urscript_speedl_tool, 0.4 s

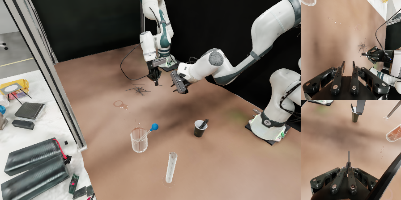R 44 640 930, 23 91 -35, -72 -8 -69, 3. L 146 568 779, -38 79 48, -43 -61 66, 30. Camera 789, 0 65 76, 100 0 0

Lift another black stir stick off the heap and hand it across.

speedl(in_tool([0.075, 0.021, 0.011, -0.04, 0.23, 0.20]), a=5) # right
rq_move(255) # right
speedl(in_tool([0.003, 0.041, 0.050, -0.29, -0.07, -0.02]), a=5) # left
rq_move(170) # left
